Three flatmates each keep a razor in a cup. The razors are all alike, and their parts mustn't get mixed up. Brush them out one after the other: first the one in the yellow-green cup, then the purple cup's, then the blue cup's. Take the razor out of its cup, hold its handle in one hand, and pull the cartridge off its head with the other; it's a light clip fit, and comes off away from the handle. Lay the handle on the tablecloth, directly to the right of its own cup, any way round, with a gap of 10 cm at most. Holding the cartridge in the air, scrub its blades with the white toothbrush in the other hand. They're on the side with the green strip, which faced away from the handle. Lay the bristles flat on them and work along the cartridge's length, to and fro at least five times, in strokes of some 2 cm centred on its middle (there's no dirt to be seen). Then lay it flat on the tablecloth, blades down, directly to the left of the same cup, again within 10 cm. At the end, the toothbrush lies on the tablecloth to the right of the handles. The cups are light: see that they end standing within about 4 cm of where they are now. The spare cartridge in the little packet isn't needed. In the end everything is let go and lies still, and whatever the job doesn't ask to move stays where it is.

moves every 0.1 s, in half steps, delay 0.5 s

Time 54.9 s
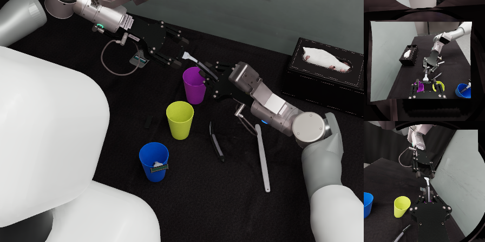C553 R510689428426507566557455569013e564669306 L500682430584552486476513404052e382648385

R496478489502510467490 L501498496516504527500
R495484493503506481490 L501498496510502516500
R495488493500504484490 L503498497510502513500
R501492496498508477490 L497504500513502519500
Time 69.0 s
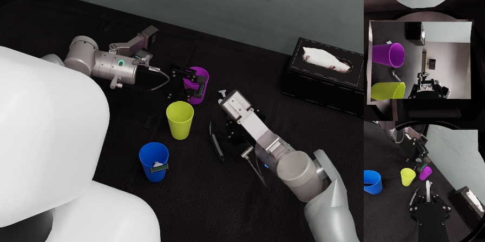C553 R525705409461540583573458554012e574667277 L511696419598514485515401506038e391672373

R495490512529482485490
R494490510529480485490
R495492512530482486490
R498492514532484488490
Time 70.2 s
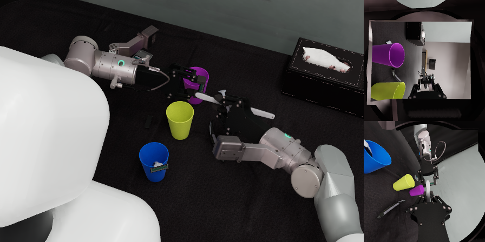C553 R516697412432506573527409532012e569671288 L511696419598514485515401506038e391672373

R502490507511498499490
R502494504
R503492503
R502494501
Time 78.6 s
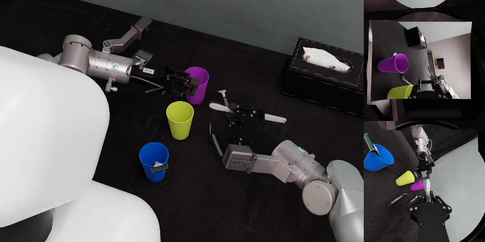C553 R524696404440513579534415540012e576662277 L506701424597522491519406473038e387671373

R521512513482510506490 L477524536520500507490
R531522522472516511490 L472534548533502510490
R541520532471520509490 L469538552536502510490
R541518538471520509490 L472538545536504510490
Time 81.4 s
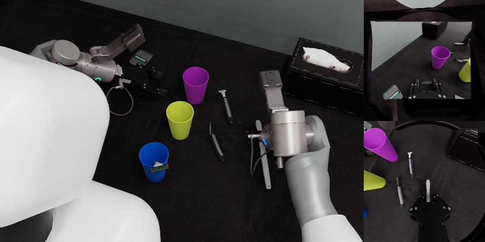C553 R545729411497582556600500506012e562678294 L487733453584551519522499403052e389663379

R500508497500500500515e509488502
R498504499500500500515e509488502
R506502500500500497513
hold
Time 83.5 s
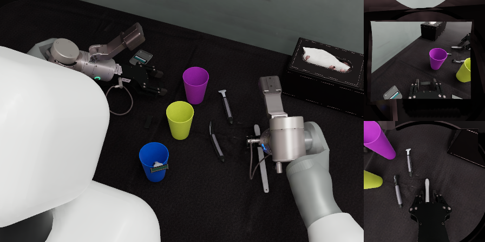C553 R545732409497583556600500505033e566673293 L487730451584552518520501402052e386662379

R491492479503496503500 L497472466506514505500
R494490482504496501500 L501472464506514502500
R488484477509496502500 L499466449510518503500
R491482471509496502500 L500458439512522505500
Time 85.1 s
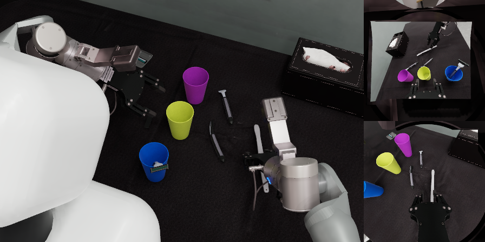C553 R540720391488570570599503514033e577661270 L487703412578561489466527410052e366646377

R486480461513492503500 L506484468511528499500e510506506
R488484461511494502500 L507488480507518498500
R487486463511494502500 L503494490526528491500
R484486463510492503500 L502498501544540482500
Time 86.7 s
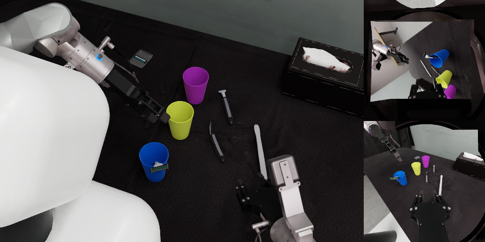C553 R532704367470539587595503531033e581630252 L489696397572564473457571556052e371649379

R494492479506498502500 L470520461569578488500e499464510
R494494479 L482514466526540501500
R490490481 L492510469511528502500
R489490482 L497508466511532502500
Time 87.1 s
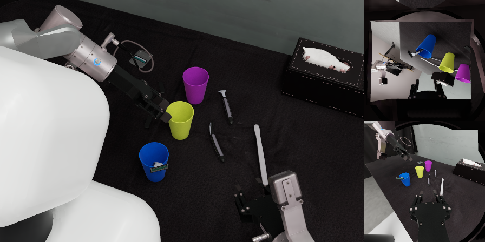C553 R531701362466529589594502535033e581627251 L492694399576561477505530595052e371646381

R490492484 L498510469511532502500e524470518
R492492485 L498508472513534500500e527462521
R492490485 L493510478513534500500
R489490485 L495508478511534499500
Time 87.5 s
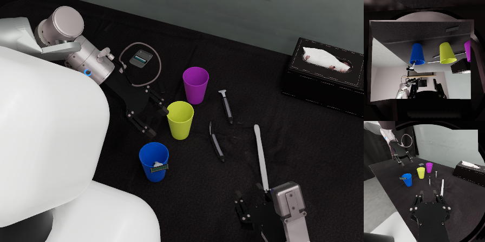C553 R530700359465526590593501536033e580624251 L488697393568566469542499591052e372640383

R490490484 L497508479508534499500
R490490484 L499506483507532498500e537466518
R492494488 L499506492506520500500e530458515
R492494491 L495506496507522501500
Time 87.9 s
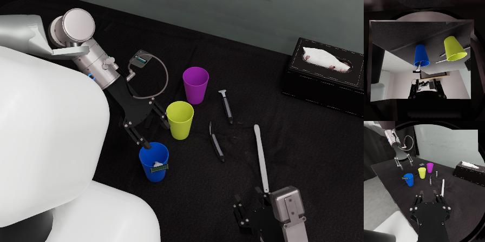C553 R529698355465526590593501536033e580620252 L487699386558570458565491575052e378636386

R492494491 L496504489507532498500
R492496493 L499504489507536495500
R495498496 L498504490507536495500e548470512
R496498499 L498504493503526497500e542462510
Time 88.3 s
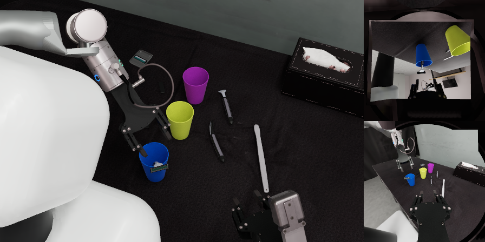C553 R528696353465527590593501536033e580617252 L487700383550571450579487560052e383633389

R496498499 L496504499503518500500
R496498499 L497504500503510500500
R496500499
hold
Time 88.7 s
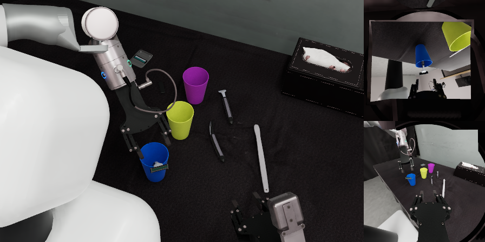C553 R528695352465527590593501536033e580615252 L486701380539572443590483540052e390630391

hold
L501508496
L504518493
L506526487
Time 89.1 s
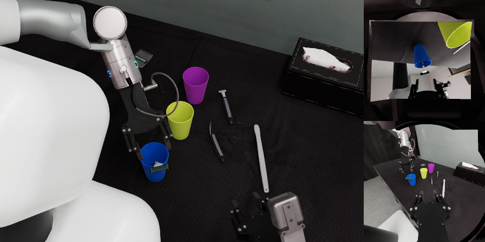C553 R528695351465527590593502536033e580615252 L486701379534573441594481530052e396626392

L507530485e524478502
L506530484e529470503
L501530490
L502520491
L502514491
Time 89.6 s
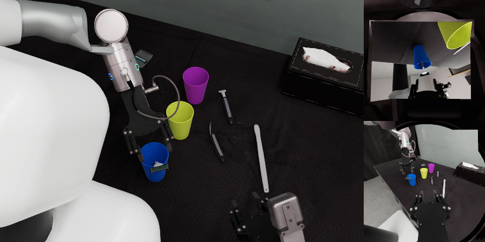C553 R527695351465527590593502536033e580615252 L487704379534573441594481529052e397626392

L502510494e518474500
L501506496e521466500
L495502503503500503460
L497500503502500501460
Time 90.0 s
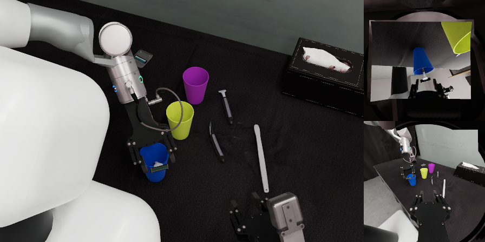C553 R527695351465527590593502536033e580615252 L488709376534573441594481529052e401623393

L500500497500500500461
L500500497500500500462
L498500499500500500462
hold
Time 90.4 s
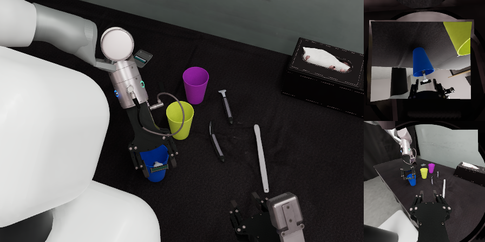C553 R527695351465527590593502536033e580615252 L488711376534573441594481530039e404621393

hold
hold
L501488498
L501476498
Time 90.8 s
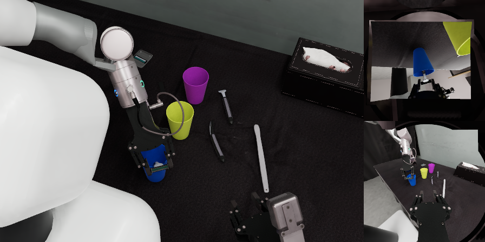C553 R527695351465527590593502536033e580615252 L488711375534573441594481529039e404620393

L503458497
L504446498e500456494
L506434502498498499490e495452493
L502432507498494499490
L502450507
L505448512493488496490
L507438519485478495490
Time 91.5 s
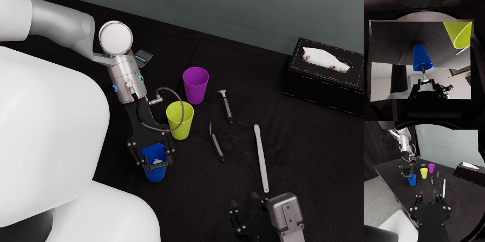C553 R527695351465527590593502536033e580615252 L489703374534573441593481530039e402616392

L505450522490482497490
L507458529488480495490
L512456542481472494490
R492506509 L509468545480470493490
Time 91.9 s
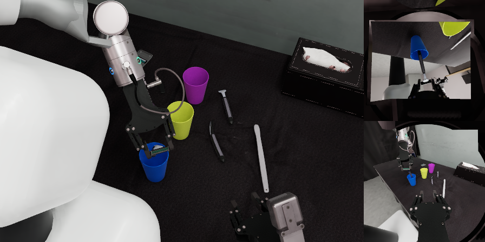C553 R527695351465527590593502536033e580615252 L489693376537571441592481535039e400610391

R486512520 L508482536477470493490
R477516536 L508490531474472494490
R472520545 L508494531475472492490e484520500
R468514549 L508498531474472494490e486522501
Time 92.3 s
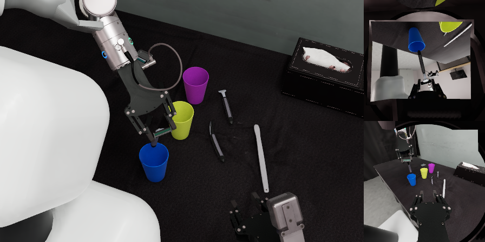C553 R527695351465527590593502536033e580616252 L491683380549564440585483551039e394609390

R468510549 L504502530473474495490
R470504548 L506504526471476494490
R472500548 L508504525472476492490
R474492546 L506504524471478491490
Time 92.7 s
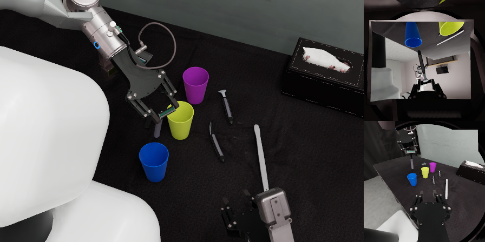C553 R522700357464528589593502536033e580626252 L494678388566548443569491572039e389614390

R474488543 L505504522468478491490
R476482540 L504506520468480491490
R477478536 L506506518468482491490
R477472536 L504504517468482491490
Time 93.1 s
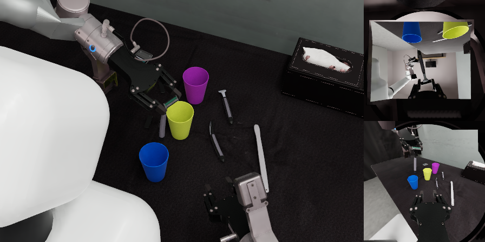C553 R515702364464528589593502536033e580639252 L495678393577535446556502582039e386618390

R476468535 L503506515468484491490
R476462535 L502506513471486491490
R478464531 L502504507475488492490
R481466528 L500502506480492493490
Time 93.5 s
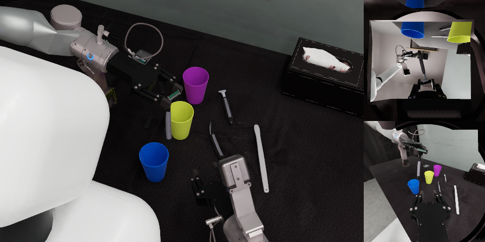C553 R510701372465528589593502536033e578649254 L496678397586518453544519588039e384626390

R492478519 L500502503488496495490
R493480515 L502502504487496494490
R494484513 L502498504484494491490
R493480515 L502502501484494494490
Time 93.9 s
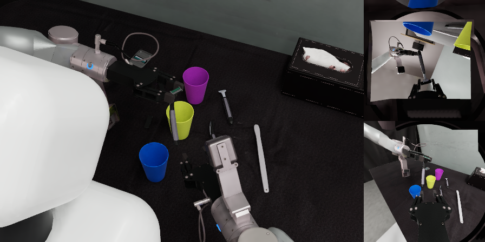C553 R504695379465528589593502536033e577656258 L497678400592501462535537586039e383633389

R495484512 L502500501488496495490
R497486510 L502500501491498495490
R497486510 L500500503490498497490e495524493
R497486510 L502500504488496495490e497526492
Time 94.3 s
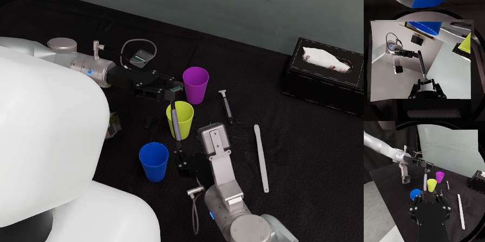C553 R502692381465527589593502536033e576659260 L497678401593494465534544583039e383637388

R497486510 L501498508490494494490
R499490507 L500502503494498498490
R502492504
R503496503
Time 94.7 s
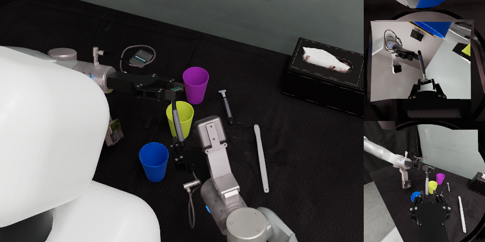C553 R500690383465527589593502536033e575661262 L498679401594488468533550580039e383640388

R503496503
R503496503
R503496503
hold
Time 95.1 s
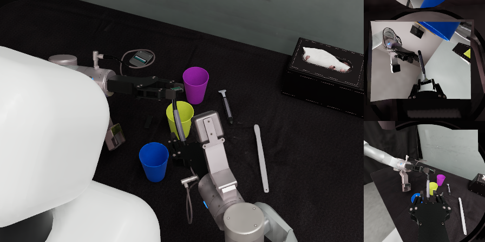C553 R499688384465527590593502536033e575662263 L498679401594484471533554578039e382643387

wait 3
R498502509500498497500
R494506519
R494506526501498498500
R492510525500498497500
R493510523
R490508521
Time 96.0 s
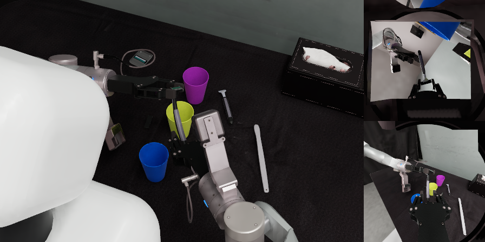C553 R500688385465527590593501536033e575663264 L498679402594484471533554578039e383643387

R493508515
R494506510
R498504506500500500466
R499504502500500500466 Le495508496
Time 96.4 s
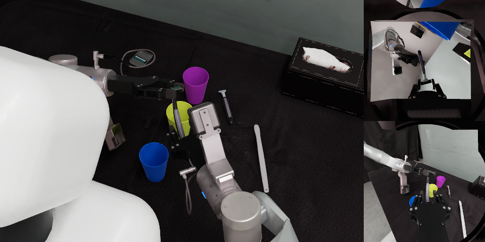C553 R498689389464527589593500537033e573666267 L498679402594484471533554578039e383643387

R500504500500500500479 Le495508496
R500504500500500500487
R500504500500500500487
R500504500500500500487
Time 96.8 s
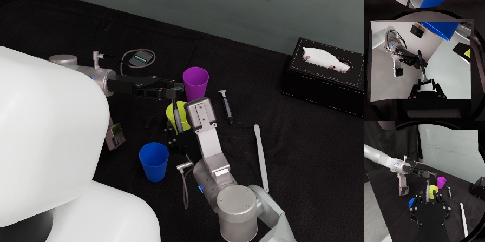C553 R497690392464527589593500537027e572669270 L498679402594484471533554578039e383643387

hold
hold
hold
hold
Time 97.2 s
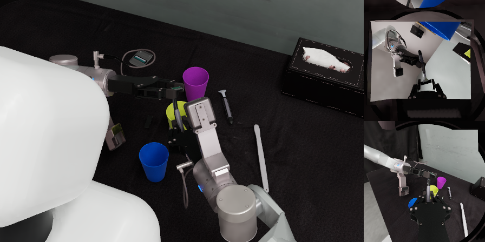C553 R497690392464527589593499537014e572669270 L498679402594484471533554578039e382644386

L503496503
L505492504
L506488505
L509484508
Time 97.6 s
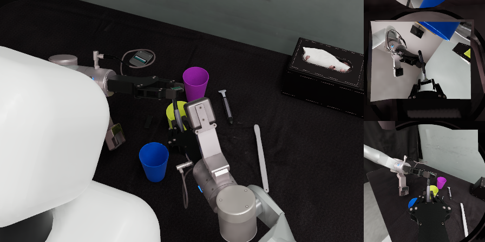C553 R497690393464527589593499537014e572669270 L498679402594484471533554578039e382644386

L508484507
L508486507
R499496502 L508490507
R499496502 L506490505
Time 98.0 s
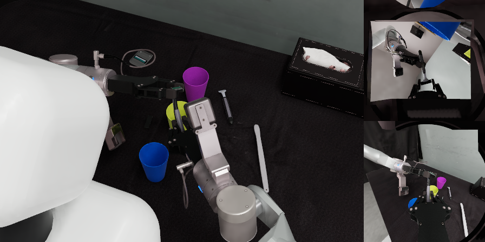C553 R497690393464527589593499537014e572669270 L498679402594485471533554577039e382644386

R499496502 L505494507
L503496505e498508496
Le498508496
hold
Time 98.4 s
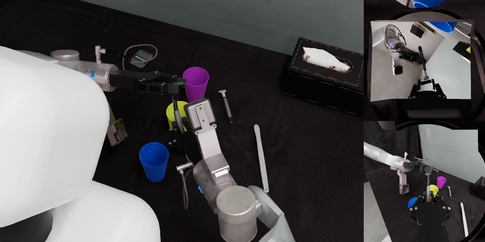C553 R497691392464527589593499537014e572669270 L499675403594484471533554577039e383643387

hold
hold
hold
hold
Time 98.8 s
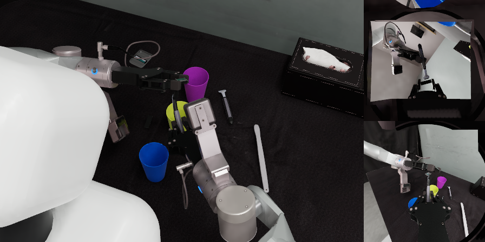C553 R497691392464527589593499537014e572669270 L500674403594484470533554578039e383643387

R502512494494500498490
R506528490488498495490
R513548485484498491490
R516564482479498490490
R512550486484498494490
R513548485487500494490
R518564479484500491490
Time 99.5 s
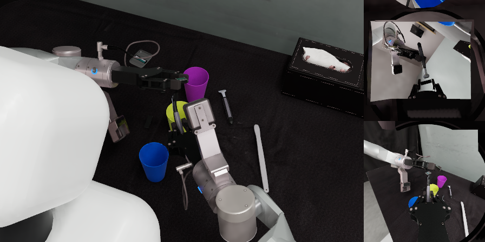C553 R497692392464530588593500538014e572669270 L500674404594484471533554578039e383644386

R519574474481498492490
R519574474478498492490 L500504497495500503490
R519574474477498490490 L500506497488502505490
R514554480484498491490 L500504497489502504490
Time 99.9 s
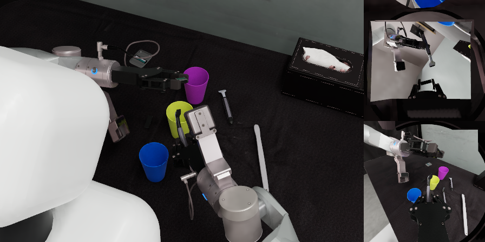C553 R500703389465543583592499539014e573668269 L500674404594484471533554578039e382644386

R513550485481500492490 L500506497482504508490
R513560482475498489490 L500510497471504515490
R510554488475498489490 L500512497469504515490e491508495
R507544492475498489490 L500514494467504514490e492512493
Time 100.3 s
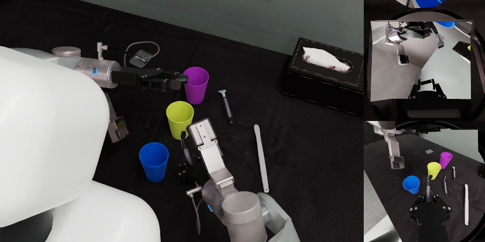C553 R503716384467555576592499540014e573667269 L500675404595485471532557576039e382643386

R503530500481498492490 L500518494466502515490
R503522503487498494490 L498520493466504515490
R502512501493500496514 L498524493467504514490
R502504501498500499514 L500530494467502517490
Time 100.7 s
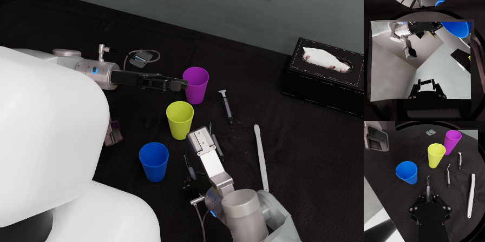C553 R506729380471571564591499542014e572669272 L500678404595489471528573562039e382644386

R500502500500500500511 L500530494467502517490
R501504498 L498528493466502515490
R507494504 L500528494466500515490
R513482509 L498526496467500517490
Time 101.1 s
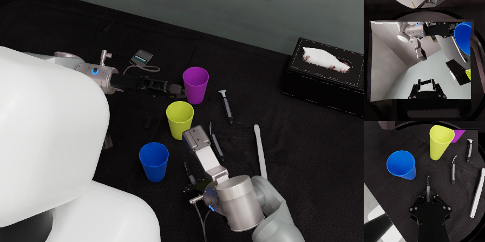C553 R506733379474578556590500543014e571671277 L499681403596492472520588543039e381645386

R530468526503504500500 L498522496467500514490
R541460535504508501500 L498520496467500514490
R550466540506512500500 L497522497466500515490
R553474543506512500500 L497518497466500515490
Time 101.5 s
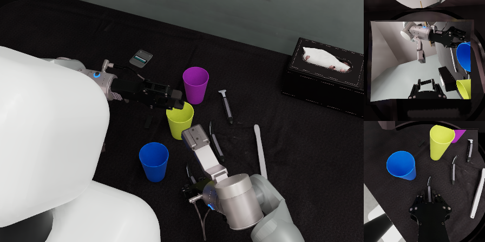C553 R506733380474579556590500543026e571671278 L499688402596496473509598519039e381646385

R551484541506512500500 L498516499467498517490e494506495
R551488541506514500500 L498514499469498515490e493504496
R548494536504514501500 L497508500467498511490
R545496536506512502500 L498510499467498514490
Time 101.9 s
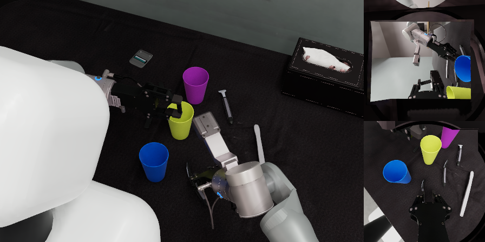C553 R512727385475578558592500540026e572669279 L499693402596501474498600494039e381646385

R544500532507512501500 L499510502469496515490
R542504531507514501500 L498506499467498514490
R539506528506514502500 L497506497466498515490
R536510526504512501500 L500504497469496515490
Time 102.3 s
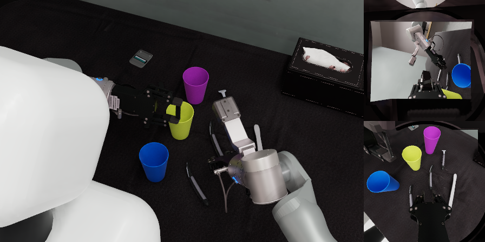C553 R523723394481575564595498530026e572669280 L498697402597506474486593465039e380646385

R533510523504512501500 L501500496475498510490
R531510522506512502500 L500502497482498508490
R530510518506512502500 L500500497464496511490
R528510516507512501500 L503498497443494514490
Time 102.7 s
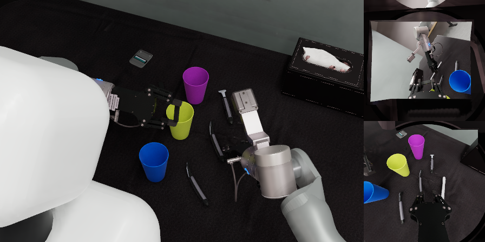C553 R530723400486572568597498522026e572669280 L497699403597510476478581445039e381644386

R524510515507512501500 L502498494423492519490e497494500
R519510511504510501500 L501500493415492522490e487502494
R513508506502506501500 L500494494443494512490
R512506505 L502494494446494511490
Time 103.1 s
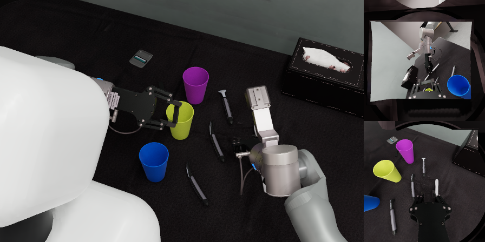C553 R536724405491568572599499514026e571671281 L497700403596513477474565428039e381641387

R512506508 L503498497428490517490
R512504508 L501496496443494514490
R510502506 L501496496434492515490
R510504506 L501496498411488521490
